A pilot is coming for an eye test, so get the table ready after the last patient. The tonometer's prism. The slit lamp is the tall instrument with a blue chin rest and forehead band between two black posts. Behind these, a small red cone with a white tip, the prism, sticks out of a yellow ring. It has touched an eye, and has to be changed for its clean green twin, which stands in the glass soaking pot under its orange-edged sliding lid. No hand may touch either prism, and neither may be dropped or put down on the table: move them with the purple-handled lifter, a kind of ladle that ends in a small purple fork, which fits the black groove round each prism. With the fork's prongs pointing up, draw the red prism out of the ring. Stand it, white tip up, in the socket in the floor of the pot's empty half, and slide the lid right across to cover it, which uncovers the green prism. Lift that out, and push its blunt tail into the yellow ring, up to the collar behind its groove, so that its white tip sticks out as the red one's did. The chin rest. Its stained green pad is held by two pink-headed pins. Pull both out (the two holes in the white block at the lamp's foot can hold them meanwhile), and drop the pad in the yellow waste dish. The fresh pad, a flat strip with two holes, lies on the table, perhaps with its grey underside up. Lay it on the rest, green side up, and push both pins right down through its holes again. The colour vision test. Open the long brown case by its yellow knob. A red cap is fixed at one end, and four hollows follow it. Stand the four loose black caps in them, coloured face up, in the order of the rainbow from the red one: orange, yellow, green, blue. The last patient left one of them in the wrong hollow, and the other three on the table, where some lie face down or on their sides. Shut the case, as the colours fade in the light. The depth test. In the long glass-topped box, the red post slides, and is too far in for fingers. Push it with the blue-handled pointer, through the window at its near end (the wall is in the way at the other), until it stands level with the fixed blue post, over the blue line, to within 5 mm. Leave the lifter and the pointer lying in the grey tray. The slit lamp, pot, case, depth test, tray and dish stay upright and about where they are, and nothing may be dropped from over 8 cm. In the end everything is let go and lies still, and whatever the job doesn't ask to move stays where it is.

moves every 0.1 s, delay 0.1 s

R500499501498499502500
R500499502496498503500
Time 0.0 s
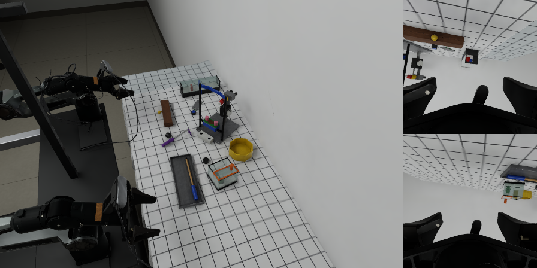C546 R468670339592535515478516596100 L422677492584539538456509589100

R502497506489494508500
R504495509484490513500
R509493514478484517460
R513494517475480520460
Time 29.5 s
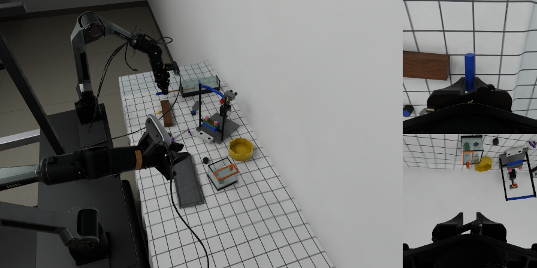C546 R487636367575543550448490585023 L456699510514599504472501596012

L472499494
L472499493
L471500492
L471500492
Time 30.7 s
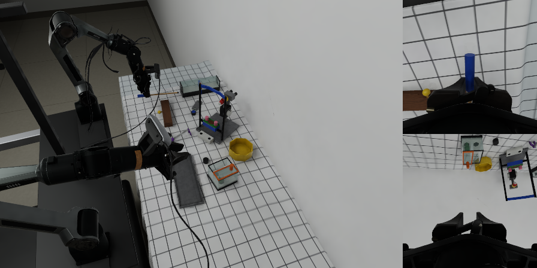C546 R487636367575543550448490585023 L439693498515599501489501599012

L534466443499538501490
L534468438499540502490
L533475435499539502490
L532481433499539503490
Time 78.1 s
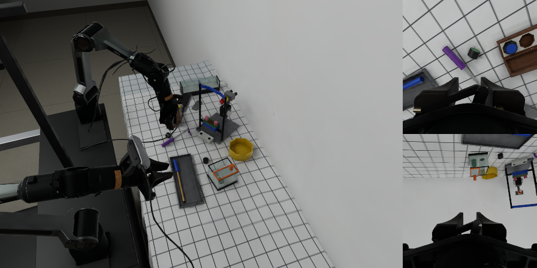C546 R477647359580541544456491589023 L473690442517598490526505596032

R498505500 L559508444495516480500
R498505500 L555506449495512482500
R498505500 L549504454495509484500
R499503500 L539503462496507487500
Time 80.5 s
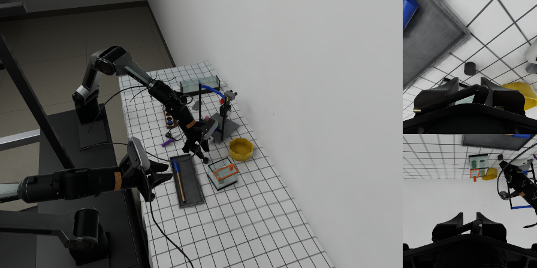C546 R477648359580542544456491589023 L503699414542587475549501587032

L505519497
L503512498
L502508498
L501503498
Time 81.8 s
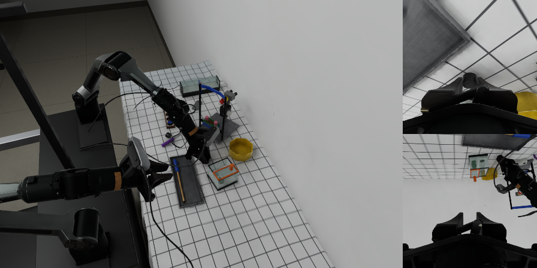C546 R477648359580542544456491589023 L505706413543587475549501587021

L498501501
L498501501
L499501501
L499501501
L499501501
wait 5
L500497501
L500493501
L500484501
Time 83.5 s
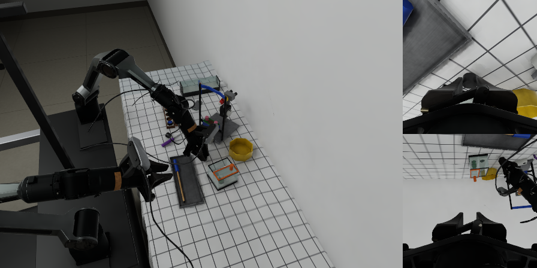C546 R477648359580542544456491589023 L502701414540588476549501587021

L479474519495490508490
L462481528493484515490
L449487533491480519490
L440490534489475523490
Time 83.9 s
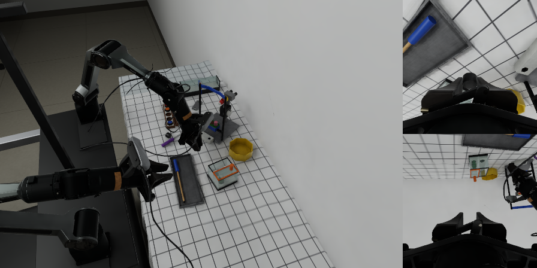C546 R477648359580542544456491589023 L494693420534591475539510591021

L436490533488473525490
L437492528487470526490
L439493525486469526490
R502501501498499499500 L446494519485468525490
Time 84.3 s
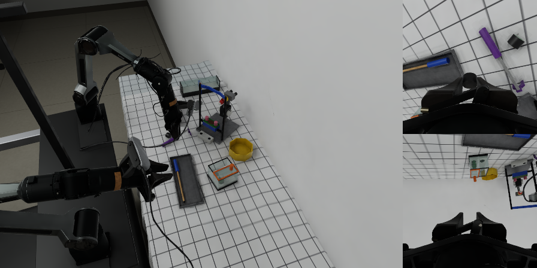C546 R477648359580542544456491589023 L474690431516595472505528596021

R505501503496498499500 L452494514485467524490
R515504508489494496511 L462494509485467523490
R524506512483491494511 L468495506485466523490
R532506523477486489506 L478495503484466522490
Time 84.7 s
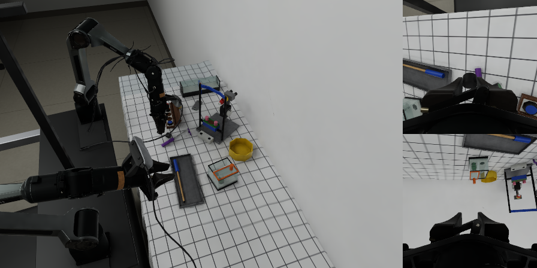C546 R478650360578545544452496588031 L459688436504592460463538585021

R536505532473482485500 L484495500484466522490
R535506543471478481500 L494494498484466521490
R532508551471476479500 L500494498483465521490
R525510558472475477500 L508494498483465520490
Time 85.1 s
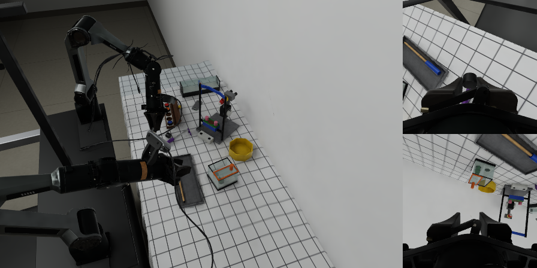C546 R488655371574549547436527572034 L454687437502584446427538557021

R520512563474474476500 L513495499483465521490
R511514567475474475500 L518497499482466521490
R505515569476474475500 L521498500481466521490
R496517569479475475500 L525499502481466521490
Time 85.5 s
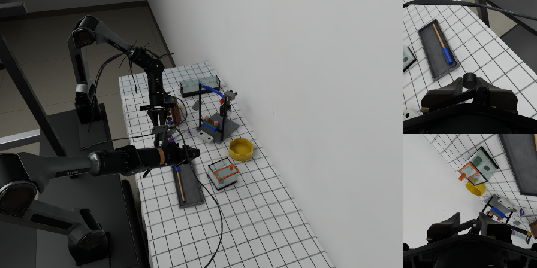C546 R493663391568549554429560537034 L459685437510574434405527517021

R489518570481475475500 L528499503480466521490
R480518569485474475500 L530499505479467521490
R475516567487474476500 L531498506479468520490
R473513558491476479500 L530497506480471518490
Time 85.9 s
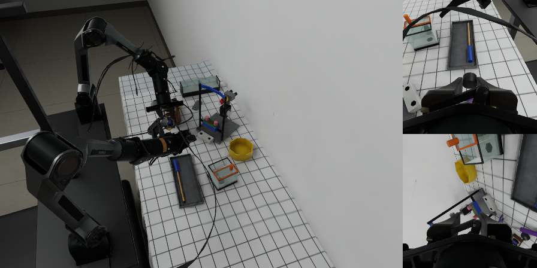C546 R488673411563546563440580501034 L468685438522563426403506476021

R472511551493479481500 L528496506481474516490
R475507540496483485500 L524496505483479513490
R479504533498486488500 L520497504486484510490
R486500523500491491500 L514497503490489507490
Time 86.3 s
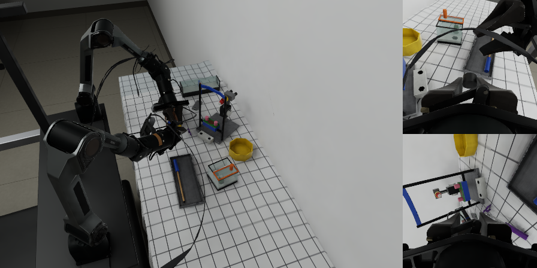C546 R480679425555543571457588480034 L476685440534554423415484451021

R490498517501494494500 L509496501493493505490
R494496512501496496500 L506496500495496503490
R497495509502497497500 L504497500496498502490
R498494508502498498500 L503498499497499501490
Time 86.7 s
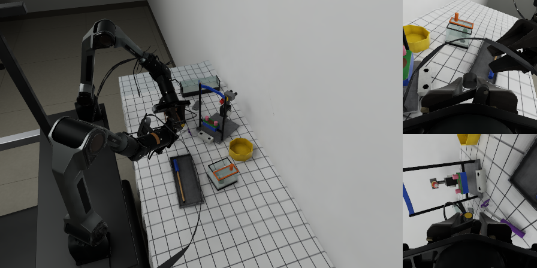C546 R477680429553542574463590476034 L479685441538551423420477445021

R498494507502498498500 L502498499
R499494507 L502498499
R499495507 L501498499
R499495506
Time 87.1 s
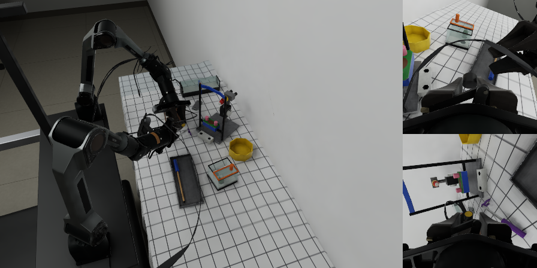C546 R477680429553541575464590476034 L479685441538550422420476445021

R499497503
R499499502
hold
hold
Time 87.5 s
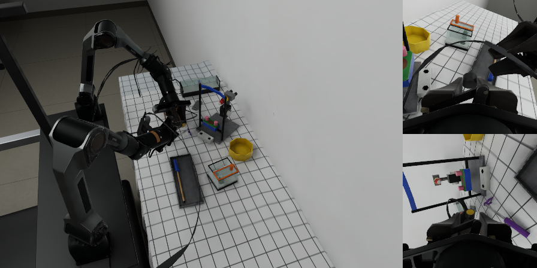C546 R477679431552539576465591477034 L479685441538549422420475445021

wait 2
R503501502
R505502504
R509504508
R511506512
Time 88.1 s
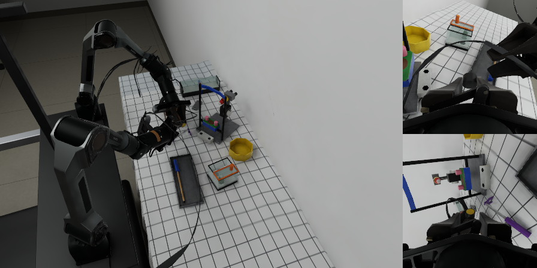C546 R477679432552539576465591477034 L479685441538549422420475445021

R514508514
R514508514
R512508511
R510507508
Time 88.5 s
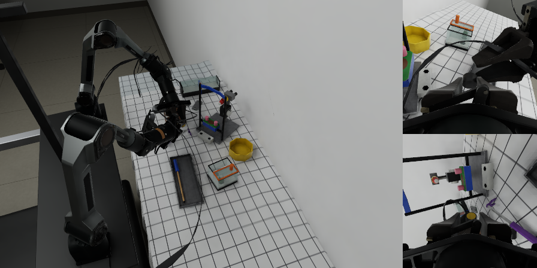C546 R480681437552539576465591477034 L479685441538549422420475445021

R508505504
R506504502
R504503500
R503503498
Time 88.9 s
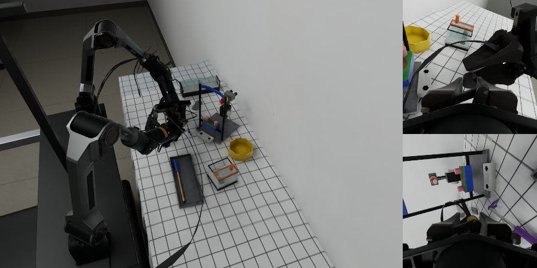C546 R482682440552538577466591478034 L479685441538549422420475445021

R503503497
R503503497
R503503497
R502502498
R501502499
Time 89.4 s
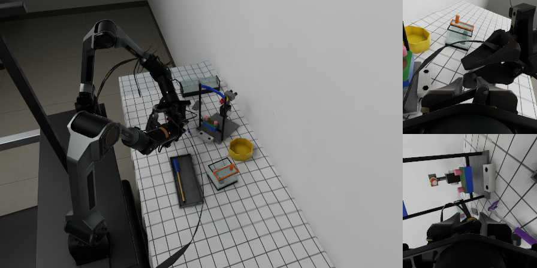C546 R482683439552538576465591478034 L479685441538549422420475445021

hold
hold
hold
R500500500500500500466
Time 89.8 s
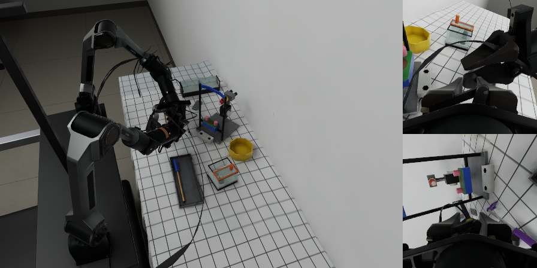C546 R483683439552539576465591477034 L479685441538549422420475445021

R500500500500500500466
R500499500501500499480
R500499500501500499480
R500499500501500499480
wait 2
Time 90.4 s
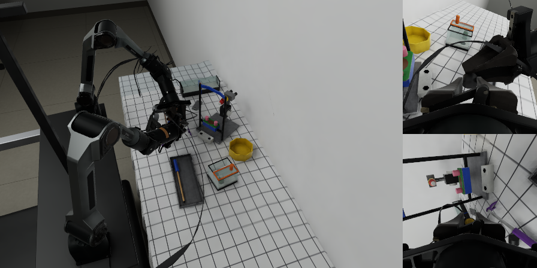C546 R483683439552540576465591477021 L479684441538549422420475445021

hold
hold
L500500500500500500514
L500500500500500500513
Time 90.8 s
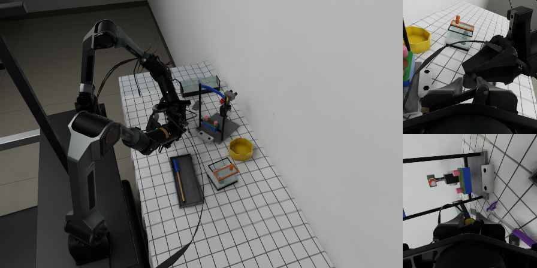C546 R483683439552539576465591477021 L479684441538549422420475445021

L500500500500500501511
hold
R499502499
R499502499
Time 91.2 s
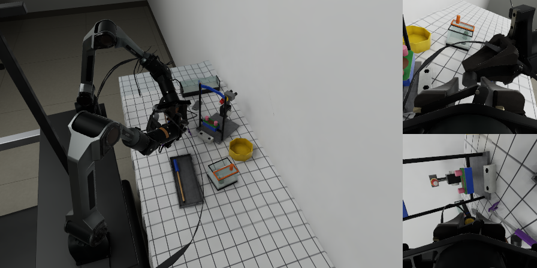C546 R483683439553538576466592478021 L480684441538549422421474445032

L500500501
L499499502
L498498504
L496495507
L494491512
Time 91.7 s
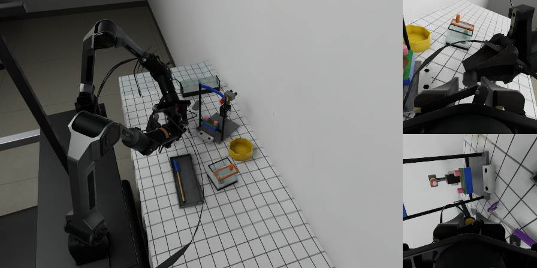C546 R483683439552538576466591478021 L479685442538550422421474445032

L492487516
L490486517
L489486517
L491490512
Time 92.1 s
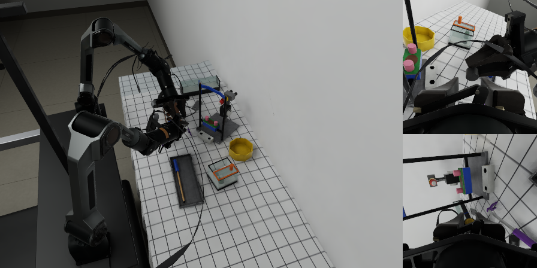C546 R483683439552539576466591477021 L478681447538550422421475445032

L492492508
L494495503
L496497501
L496498500
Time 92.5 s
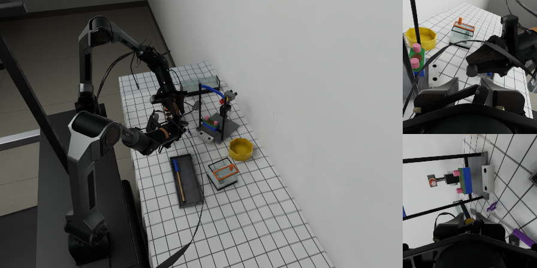C546 R483683439552539576466591477021 L476680450538550422420475445032

L497498499
L497498499
L497498499
L497499499
L497500499
hold
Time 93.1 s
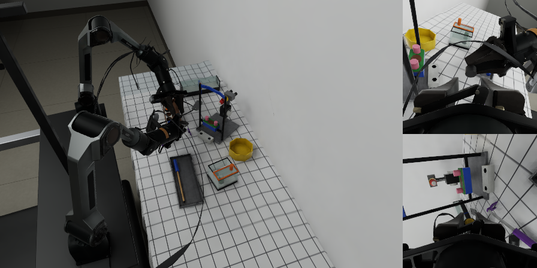C546 R483683439552539576466591477021 L476679450538549422420475445032

hold
hold
hold
R496500504499498500490 L499497503502500498500
R492501508499496500490 L498494506503500497500
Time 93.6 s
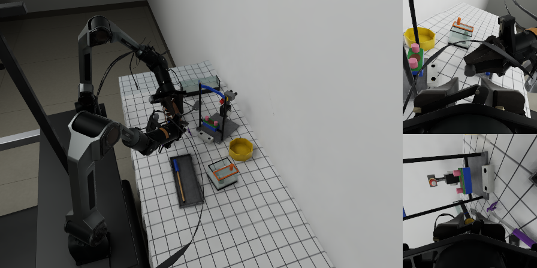C546 R483683439552539576466591477021 L475679450538549422420474445032

R482502518497490499490 L493485516508499494500
R475502527496484498490 L489479525513498491500
R462505538492476497490 L482471536520496487500
R452511544489471495490 L477467545526494484500
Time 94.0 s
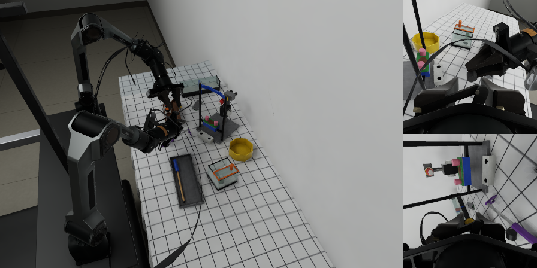C546 R478684444544541580470591470021 L472673455542553426419485443032

R448516542484469491490 L470465551532492483500
R448518539482468488490 L465465554535490483500
R459517532480471482490 L461469553537488485500
R469515528480474477490 L459471552538487486500
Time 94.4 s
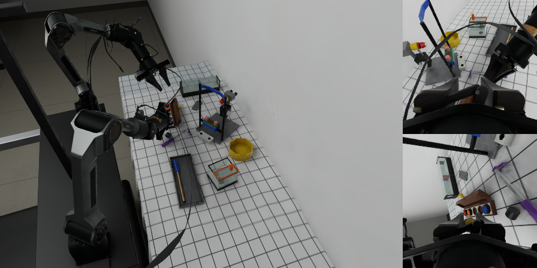C546 R462687456520551583493586449021 L461660470559564450425521438032

R481513525480478472490 L462476545535487489500
R488511523481480470490 L465479540532487490500
R493510522480481468490 L472484532526488493500
R495511520480481467490 L478487526521490494500
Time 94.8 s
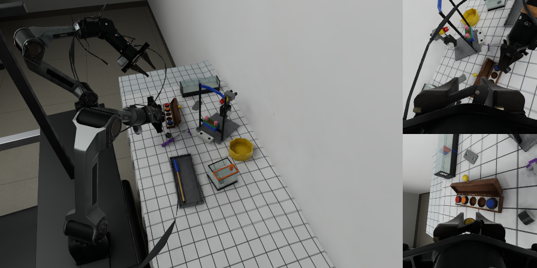C546 R456690464516563576532569435021 L448652482571568483437551442032

R500511520481483466490 L487491519515493496500
R505511520481485465490 L493494514510495497500
R513508522485490465490 L498496511507497498500
R519505523487493464490 L501497508505498498500
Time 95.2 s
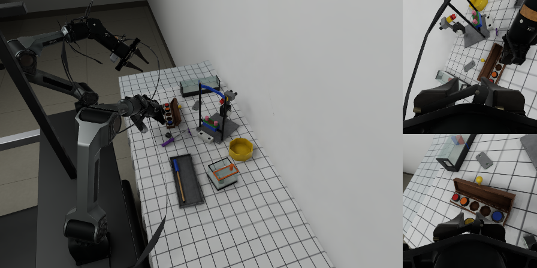C546 R456693471527570566565538434021 L443650487574567497442561446032

R519504521492496468490 L502497507504499498500
R517503520495497472490 L503497507503499498500
R511507515498499481490 L503497507503499499500
R507511511499500488490 L503497506503499499500
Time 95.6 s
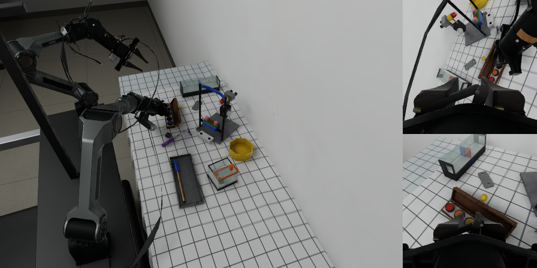C546 R462694478545564563577507437021 L442650487574567498443562446032

R504511506499501494490 L503497505
R502510503500501497490 L503497504
R501505502 L502497501
R500502502 L501498500
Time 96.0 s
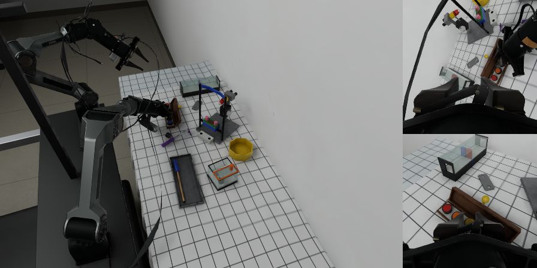C546 R463697479549561562578501438021 L443649489575566501444564447032

R500503502 L501498500
R499504501
R499503501
R499502501
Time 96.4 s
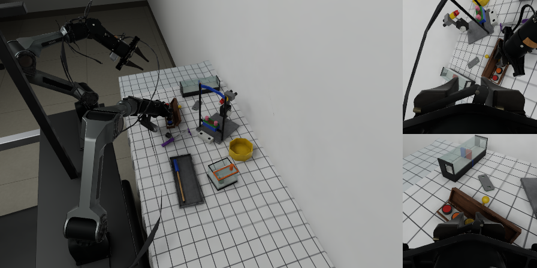C546 R463698479549561563578502437021 L443649489575566501444564448032

hold
hold
hold
hold
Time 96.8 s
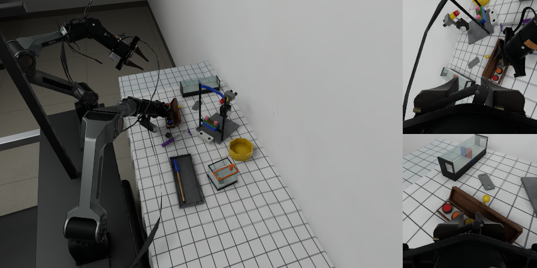C546 R463698479549561562578501437021 L443649489575566501444564448032

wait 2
R501501500
R502502499
R503503499
R503505499
R503507499
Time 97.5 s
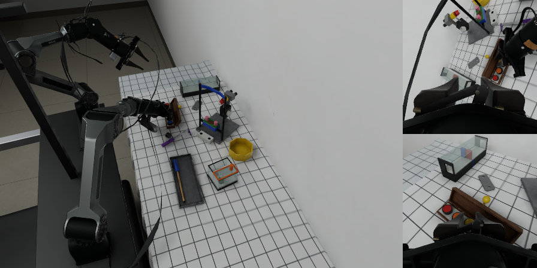C546 R463698480550560563578501437021 L443649489575566501444564448032

R503508499
R504507500
R504507501
R503507501
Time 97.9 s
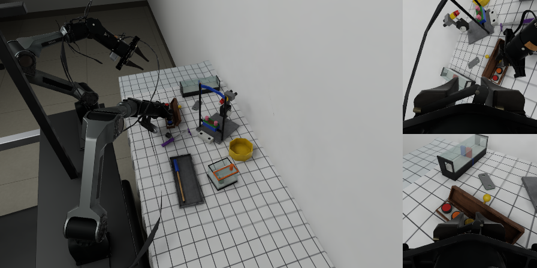C546 R463699480550560563578501437021 L443649489575566501444564448032

R503508501
R502508500
R502507499
R502505499
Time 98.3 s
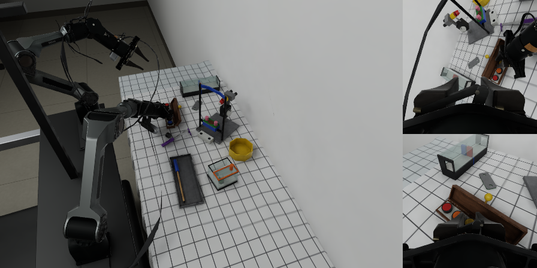C546 R463700480550560563578501437021 L443649489575566501444564448032

R502505499
R502505499
R502505499
R502505499
R502505499
R502504498
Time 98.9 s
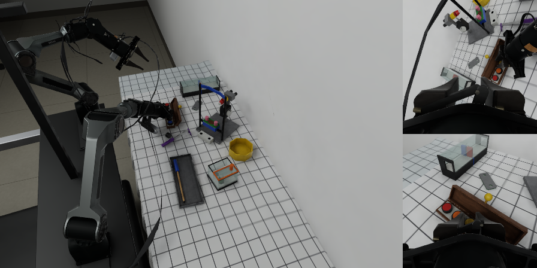C546 R463700481550560563578501437021 L443649489575566501444564448032

R502504498
R501503498
R500502498
R500500498
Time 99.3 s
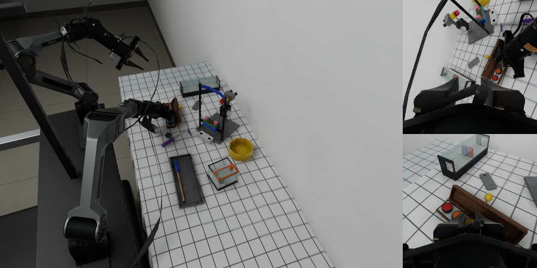C546 R464700481549560563578501438021 L443649489575566501444564448032

R500498498
R499496498
R499494498
R499492498
R499489499500500500490
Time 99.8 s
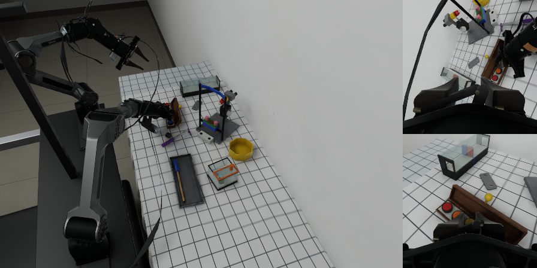C546 R464700481549560563579501438021 L443649489575566501444564448032

R499488499
R499486499
R499485500
R499484500
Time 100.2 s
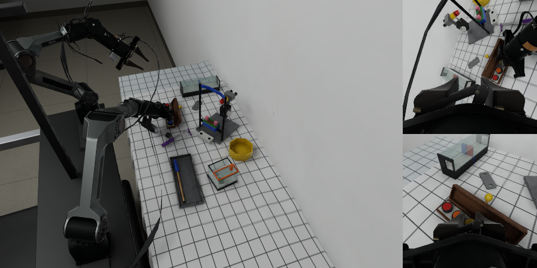C546 R464700480549561562579500438021 L443649489575566501444564448032

R499484500
R499484501
R499484501
R499484501
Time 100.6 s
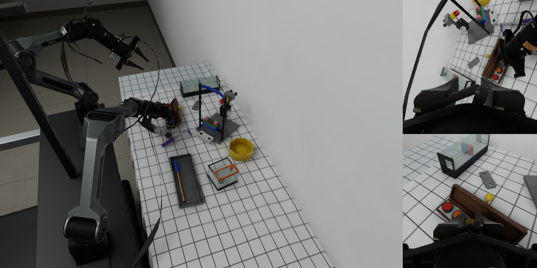C546 R463700480548562562579500438021 L443649489575566501444564448032

R499484501
R499483501
R500486501
R500490501
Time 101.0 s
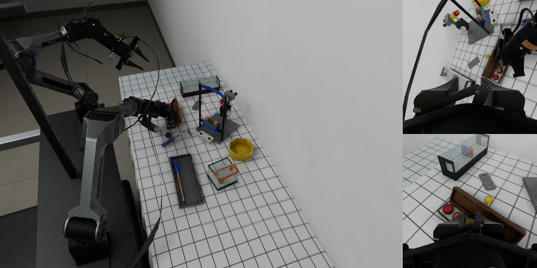C546 R464698480549561563579501438021 L443649489575566501444564448032

R500495500
hold
hold
hold
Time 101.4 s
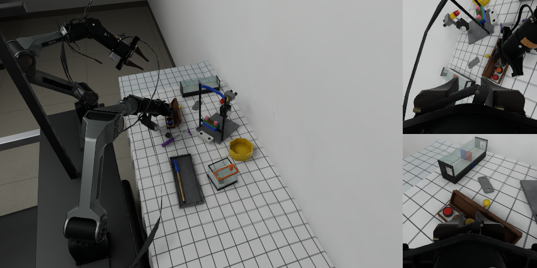C546 R464696480549560563578501438021 L443649489575566501444564448032

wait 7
R500501500
R499502499
R499504498
R499507497
R500509497
R500509498
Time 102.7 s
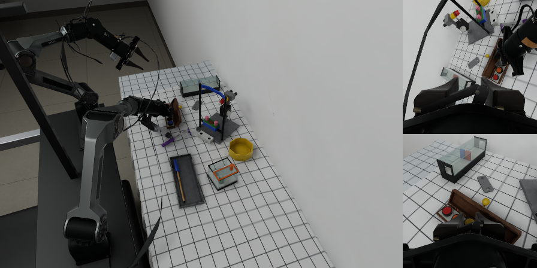C546 R464697479550560562578501437021 L443649489575566501444564448032

R500509499
R501510500
R502511501
R501512502
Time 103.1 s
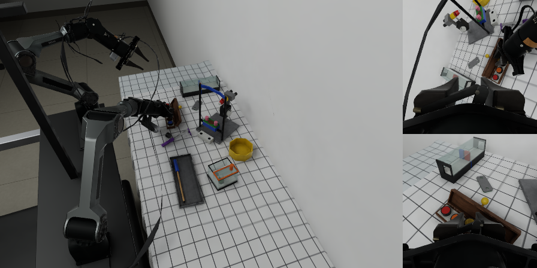C546 R464697479550559563578501437021 L443649489575566501444564448032

R500514502
R500514502
R500512502
R500510502
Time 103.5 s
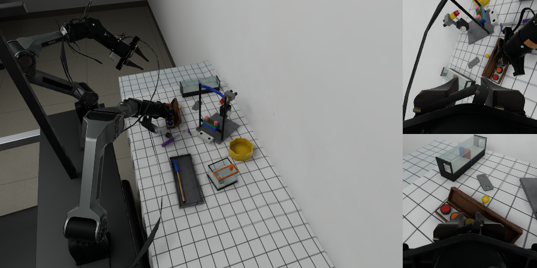C546 R464699479550560563578501437021 L443649489575566501444564448032

R500510502
R500510502
R500510501
R500510501
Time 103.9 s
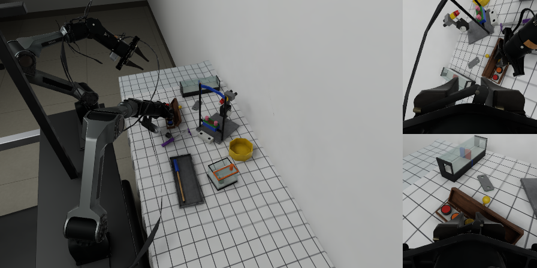C546 R464699480550559563578501438021 L443649489575566501444564448032

R500509499
R501508499
R501508498
R501508498
